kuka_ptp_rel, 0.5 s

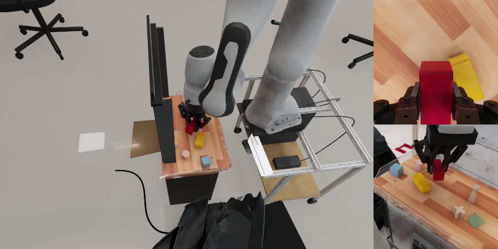R joints -34 2 49 -172 46 177 58, 298 30 75, 6 8 -100, -72 69 1, 27. Camera 396 537 819, -8 -57 -82, -99 14 1

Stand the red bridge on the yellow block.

PTP_REL {A1 3.18, A2 2.40, A3 0.97, A4 -0.39, A5 2.26, A6 1.49, A7 -12.06}
GRIP(0.2)
